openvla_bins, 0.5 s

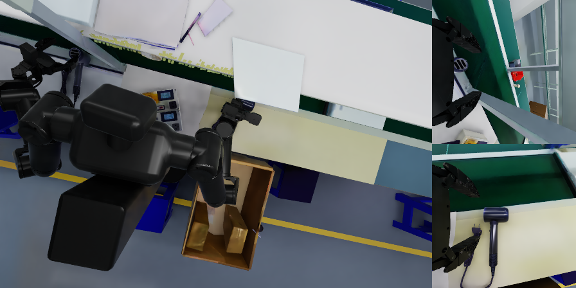R 109 -203 1283, 15 -29 95, -36 87 33, 105. L -642 -423 1087, 44 -71 54, 80 59 12, 105. Camera 1401, 8 10 -99

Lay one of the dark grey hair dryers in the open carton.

143 127 141 134 116 124 255 128 128 128 128 128 128 255
